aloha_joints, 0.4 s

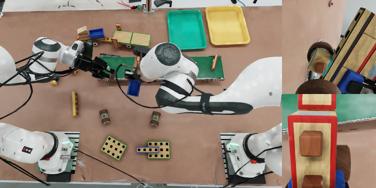R joints 49 4 15 -120 -5 146 76, 286 61 299, 19 32 -93, -10 -93 -34, 53. L joints -17 -4 3 -146 -77 100 38, 324 182 282, -30 -91 -29, 15 -34 93, 52. Camera -22 4 1024, 31 4 -95, 1 -100 -4
[-0.302, -0.062, 0.045, -2.542, -1.341, 1.750, 0.661, 0.58, 0.858, 0.078, 0.263, -2.094, -0.096, 2.543, 1.319, 0.59]

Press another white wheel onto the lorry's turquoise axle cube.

[-0.310, -0.043, 0.038, -2.531, -1.358, 1.757, 0.650, 0.14, 0.858, 0.074, 0.263, -2.099, -0.100, 2.543, 1.323, 0.14]
